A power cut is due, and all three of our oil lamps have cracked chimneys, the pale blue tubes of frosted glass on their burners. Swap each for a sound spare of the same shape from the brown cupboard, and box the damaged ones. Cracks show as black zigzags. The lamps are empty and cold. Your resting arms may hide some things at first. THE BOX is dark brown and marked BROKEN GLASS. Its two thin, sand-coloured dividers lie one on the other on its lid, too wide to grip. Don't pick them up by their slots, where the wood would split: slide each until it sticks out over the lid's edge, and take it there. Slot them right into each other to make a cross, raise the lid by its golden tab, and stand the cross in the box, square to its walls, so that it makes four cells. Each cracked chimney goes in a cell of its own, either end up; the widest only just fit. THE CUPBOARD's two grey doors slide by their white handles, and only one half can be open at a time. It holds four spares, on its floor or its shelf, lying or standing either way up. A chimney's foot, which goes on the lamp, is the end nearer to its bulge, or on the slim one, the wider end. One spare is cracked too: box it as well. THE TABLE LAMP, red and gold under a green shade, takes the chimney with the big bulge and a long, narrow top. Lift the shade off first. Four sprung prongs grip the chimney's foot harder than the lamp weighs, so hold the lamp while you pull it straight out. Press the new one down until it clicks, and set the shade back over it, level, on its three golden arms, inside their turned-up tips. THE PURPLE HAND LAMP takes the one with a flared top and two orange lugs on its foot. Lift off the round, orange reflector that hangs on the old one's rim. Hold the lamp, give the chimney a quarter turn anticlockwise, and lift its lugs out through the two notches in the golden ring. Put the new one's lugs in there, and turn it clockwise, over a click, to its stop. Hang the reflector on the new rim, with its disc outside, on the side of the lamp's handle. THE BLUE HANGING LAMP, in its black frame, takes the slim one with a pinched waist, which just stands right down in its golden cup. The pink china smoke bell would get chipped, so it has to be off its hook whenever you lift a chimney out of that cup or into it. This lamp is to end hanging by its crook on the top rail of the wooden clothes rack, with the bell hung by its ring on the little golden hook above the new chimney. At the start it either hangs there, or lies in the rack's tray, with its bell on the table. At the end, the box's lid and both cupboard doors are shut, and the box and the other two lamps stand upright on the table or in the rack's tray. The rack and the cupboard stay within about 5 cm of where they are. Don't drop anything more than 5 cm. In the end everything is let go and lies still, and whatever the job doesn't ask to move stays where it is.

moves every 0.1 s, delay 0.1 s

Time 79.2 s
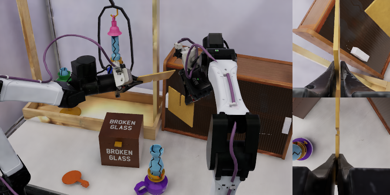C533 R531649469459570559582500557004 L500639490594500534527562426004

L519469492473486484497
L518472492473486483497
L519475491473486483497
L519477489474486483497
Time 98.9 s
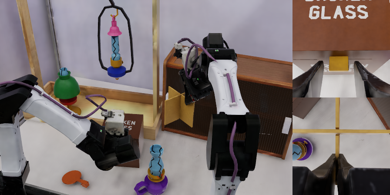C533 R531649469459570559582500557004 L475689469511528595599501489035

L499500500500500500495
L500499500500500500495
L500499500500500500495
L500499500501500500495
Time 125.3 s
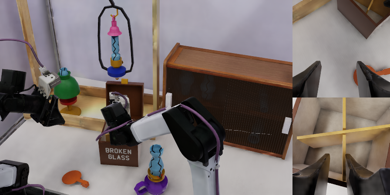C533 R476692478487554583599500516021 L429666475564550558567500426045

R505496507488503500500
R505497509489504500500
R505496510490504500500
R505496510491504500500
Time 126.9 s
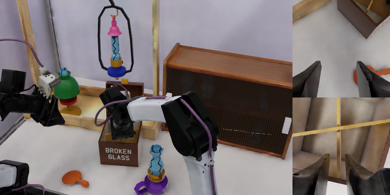C533 R478692479491571570599500513022 L429666475564550558567500426045

R499495504
R499497502
hold
hold
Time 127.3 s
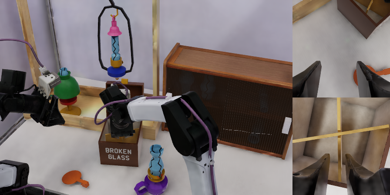C533 R478692480491569572599501512022 L429666475564550558567500426045

hold
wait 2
R501504499
R502508499499498500500
R502512499
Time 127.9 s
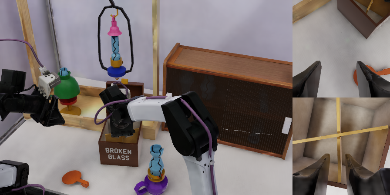C533 R478691481491568572599501512022 L429666475564550558567500426045

R502516497498497500500
R503518496497497499500
R504517494497497498500
R503514495497497498500
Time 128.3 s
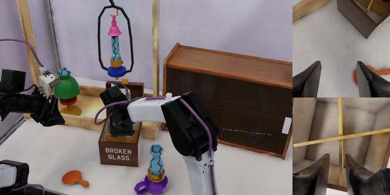C533 R477692481490567573599502512022 L429666475564550558567500426045

R503515494496497498500
R503515494496497498500
R504514494496497498500
R503513494496498498479
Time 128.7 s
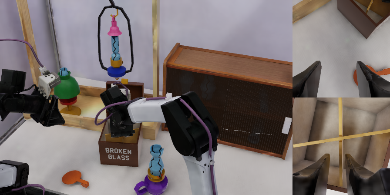C533 R478693481490568572599501513018 L429666475564550558567500426045

R502510496497499499479
R500505498499499500487
R500504498
R500504498
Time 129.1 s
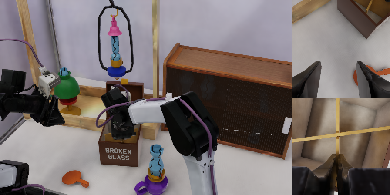C533 R478694480489569572599501514004 L429666475564550558567500426045

R501504498
R499504497499502500497
R497504497499504500497
R496504497499506500497
R495504498499509500497
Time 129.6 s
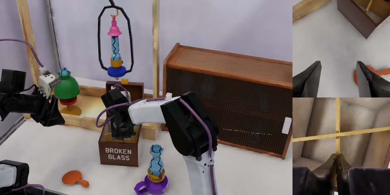C533 R478694481490568572599501513004 L429666475564550558567500426045

R496503499499512500497
R495503499499515500497
R496503497498516500497
R497504496498517500497
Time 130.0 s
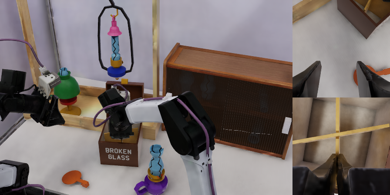C533 R476694481497568573600501503004 L429666475564550558567500426045

R498503497498518500497
R500503497498518500497
R500503497498519500497
R500503496499519500498
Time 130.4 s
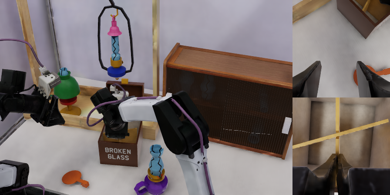C533 R475694482505569573600501493004 L429666475564550558567500426045

R501503496499520500498
R501503495499520500498
R500503495499519500498
R500503495499519500498
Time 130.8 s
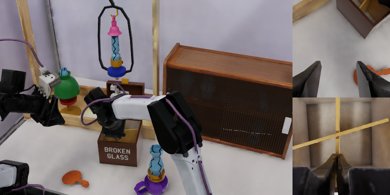C533 R474694482517569570597501476004 L429666475564550558567500426045

R500503495499517500498
R500503495500516500498
R500503494500512500497
R500503494500509499497
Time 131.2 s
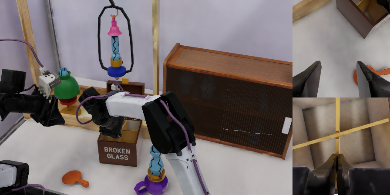C533 R474694482524569568594502465004 L429666475564550558567500426045

R502503494500504499498
R503503495499500499498
R504504495499496499498
R504504494499493499498
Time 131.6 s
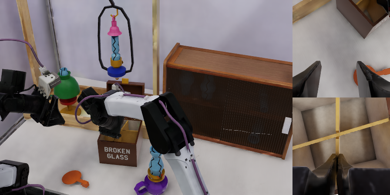C533 R474694482524569569594503465004 L429666475564550558567500426045

R504504493499489499498
R503504493498487498498
R503504494497485498498
R503504494497484497498
